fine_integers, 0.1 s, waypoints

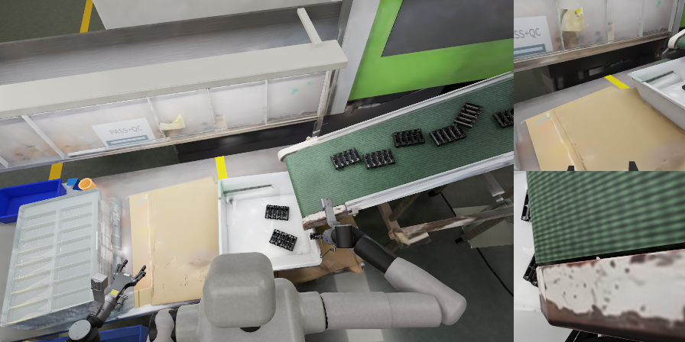R 321 -286 137, 34 18 -93, -3 -98 -20, 16. L 247 430 207, 87 -33 -37, -37 -93 -4, 70. Camera -98 -19 1334, 54 -4 -84, -9 -100 -1
32079,-28552,13731,-29073,909,-5002,1593,24670,42996,20682,24031,-4941,16496,6979

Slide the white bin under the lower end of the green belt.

32377,-30535,13611,-29212,1041,-5026,0,24638,43030,20748,24025,-4936,16518,7040
